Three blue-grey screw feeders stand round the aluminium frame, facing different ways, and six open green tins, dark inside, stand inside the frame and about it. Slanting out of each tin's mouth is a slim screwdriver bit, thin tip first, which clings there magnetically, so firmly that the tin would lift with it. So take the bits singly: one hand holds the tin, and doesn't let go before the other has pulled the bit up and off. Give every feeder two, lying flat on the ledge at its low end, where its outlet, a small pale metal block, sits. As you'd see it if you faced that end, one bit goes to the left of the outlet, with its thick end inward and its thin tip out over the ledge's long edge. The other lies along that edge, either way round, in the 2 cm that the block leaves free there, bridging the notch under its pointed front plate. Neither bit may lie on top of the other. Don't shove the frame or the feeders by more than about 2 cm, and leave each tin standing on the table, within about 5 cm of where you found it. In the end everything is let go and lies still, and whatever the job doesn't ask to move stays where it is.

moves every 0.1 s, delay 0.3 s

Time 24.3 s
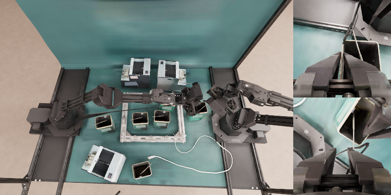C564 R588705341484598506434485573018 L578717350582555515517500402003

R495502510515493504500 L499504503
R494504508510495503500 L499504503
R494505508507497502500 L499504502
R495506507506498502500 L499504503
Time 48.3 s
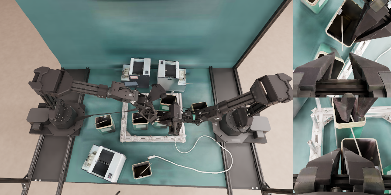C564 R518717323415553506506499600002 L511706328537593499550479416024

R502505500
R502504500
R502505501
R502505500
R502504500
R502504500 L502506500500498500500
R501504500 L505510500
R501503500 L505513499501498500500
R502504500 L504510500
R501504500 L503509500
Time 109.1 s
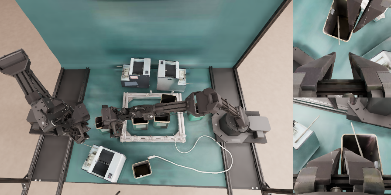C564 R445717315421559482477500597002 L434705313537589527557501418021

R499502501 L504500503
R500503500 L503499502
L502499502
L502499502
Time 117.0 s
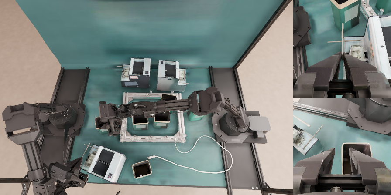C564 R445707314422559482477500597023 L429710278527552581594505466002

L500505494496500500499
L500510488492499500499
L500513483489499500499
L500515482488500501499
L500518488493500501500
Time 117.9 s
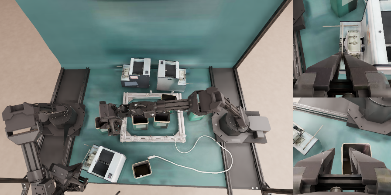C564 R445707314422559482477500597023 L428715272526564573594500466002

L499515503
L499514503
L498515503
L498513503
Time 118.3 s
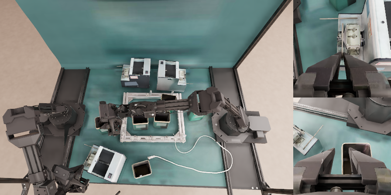C564 R445707314422559482477500597023 L429719271526565571594499467002

L499512503
L498514503
L499512504
L499510504
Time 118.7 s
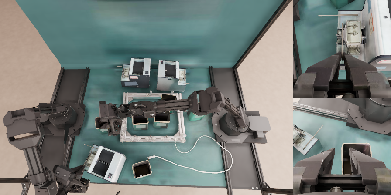C564 R445707314422559482477500597023 L429721270526565572594499467002

L499508505502500502500
L499508505
R500501502 L499508504
L500506504
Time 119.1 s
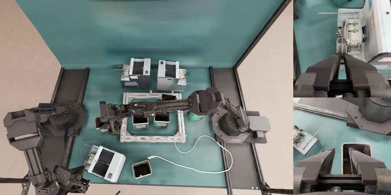C564 R445707314422559482477500597023 L428723270527565571594498466002

L500503503
L500501502
L500502502
L500501502
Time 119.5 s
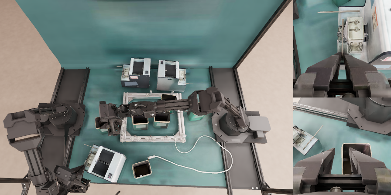C564 R445707314422559482477500597023 L428724271526564572594499466002

hold
L500501502
L500502502
L500502502
L501502502
hold
R509496502500500500519 L500501502501500501514
R518491503501501500519 L500501502501500501511
R529486505501502499511 L500501501501500501507
R535485507 L500501502
R531490504500502499500 L499501502
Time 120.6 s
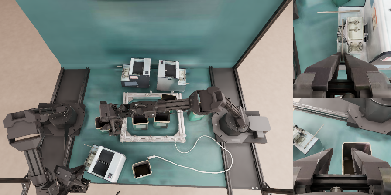C564 R447706314422559482477500597036 L428724271527564572594499466008

R533494505500502498500 L500498502
R537497505501502498500 L500495502
R536497505501502498500 L500494502
R535500505501502498500 L500488498
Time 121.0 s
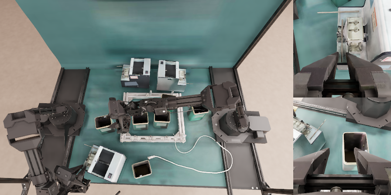C564 R457700316421559484479499598041 L428724271527564572594499466012

R533504504501502497500 L500484496
R529506504500501497500 L501482494
R522507502 L500479496495500498500
R516509502 L501478499492501498500
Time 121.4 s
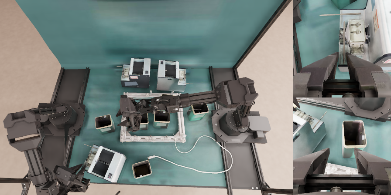C564 R469696317421559487482498598041 L428723272526562574594502466012

R513511501 L500478500491501498500
R510511501501501498500 L500482501492501498500
R508511501 L500485502494501498500
R505511501500501497500 L500490501496501499500
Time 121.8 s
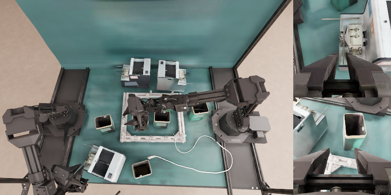C564 R476694318421560487482499598042 L428718271526565571594499466012

R503511500 L502491498494502499531
R502512500 L502491495491502498531
R502513499500499497500 L503490494489503498519
R502513499500499497500 L503490494490503498500
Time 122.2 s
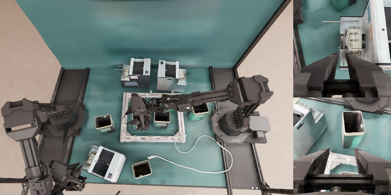C564 R478694318420559488484498599042 L427715272527569567594497466017

R502512499500500497500 L502493496494502498500
R501511499 L501495498497501499500
R501510499 L501495499
R500509500 L501495499
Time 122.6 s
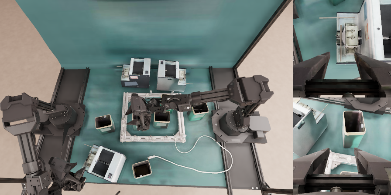C564 R479694318421560487483498599042 L428713270529575559593492464042

R500509499 L501495500
R500506499 L501495499
R500503500 L501497499
hold
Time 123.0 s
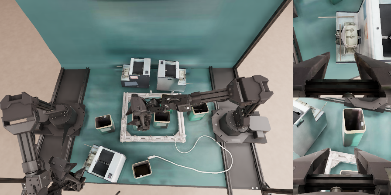C564 R479696318421561488484498599042 L428713270529576558593491464042

hold
hold
hold
hold
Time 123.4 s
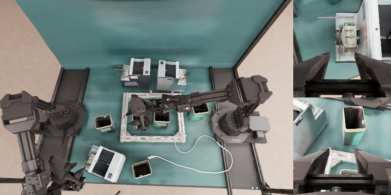C564 R479697318422561488484499599042 L428712270530576558593491464042

hold
hold
hold
hold
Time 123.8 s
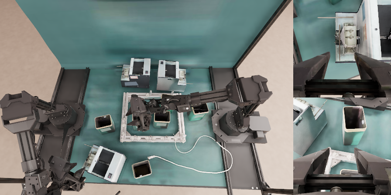C564 R479697318422561488484499599042 L428712270530576558593491464042

hold
hold
hold
hold
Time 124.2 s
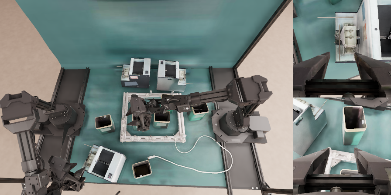C564 R479697318422561488484499599042 L428712270530576558593491464042

hold
hold
hold
hold
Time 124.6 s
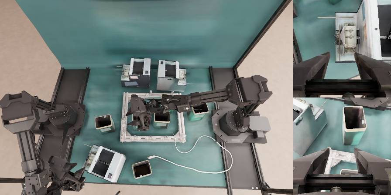C564 R479697318422561488483499599042 L428712270530576558593491464042

done
